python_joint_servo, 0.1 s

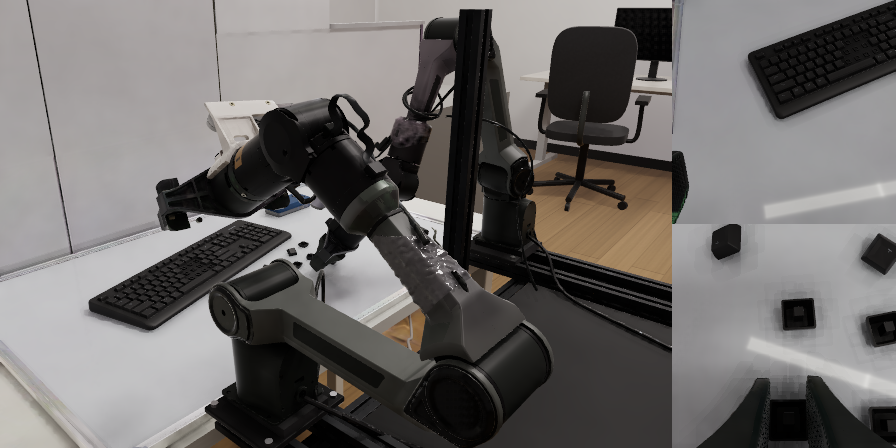R joints 69 109 -36 76 -32 -32, 225 -33 34, 60 21 -77, 32 -95 -1, 15. L joints -2 -3 -29 -4 67 8, 103 291 253, 83 -10 -55, -15 -99 -5, 100. Camera -427 667 480, 61 -70 -36, -75 -66 0
right.servo_j([1.209, 1.908, -0.626, 1.331, -0.561, -0.554])
right.gripper.move(0.015)
left.servo_j([-0.040, -0.047, -0.502, -0.072, 1.163, 0.133])
left.gripper.move(0.100)

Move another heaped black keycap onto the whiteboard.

right.servo_j([1.214, 1.945, -0.628, 1.309, -0.599, -0.526])
right.gripper.move(0.010)
